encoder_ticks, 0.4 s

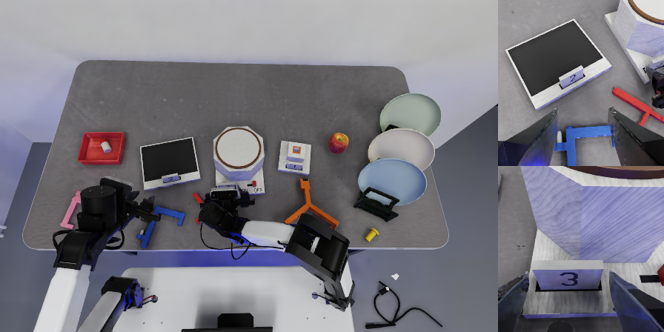R joints 63 115 59 7 48 39, 324 29 37, 85 4 -52, 4 -100 0, 65. L joints -7 46 49 -48 8 7, 243 242 202, 65 -22 -73, -31 -95 1, 41. Camera -1 -6 942, 41 -4 -91, -2 -100 3
2760,3355,2723,2130,2592,2496,65,1966,2569,2605,1502,2137,2131,41

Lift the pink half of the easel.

2800,3302,2703,2062,2617,2541,69,2406,2726,2615,1424,2341,2535,38
